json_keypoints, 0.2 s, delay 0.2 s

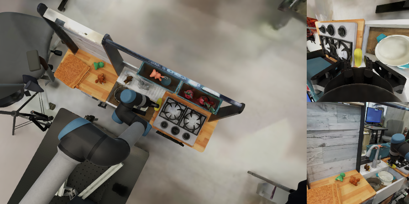R 722 -56 218, 17 -47 -86, -12 86 -49, 42. Camera 595 -127 1615, 10 6 -99, 48 -88 0
{"arm": {"points": [702.0, 0.5, 321.3, 725.7, -83.0, 232.8, 718.5, -29.7, 202.2]}}

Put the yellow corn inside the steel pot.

{"arm": {"points": [707.9, 8.8, 315.6, 730.2, -78.6, 230.5, 722.8, -26.5, 197.7]}}
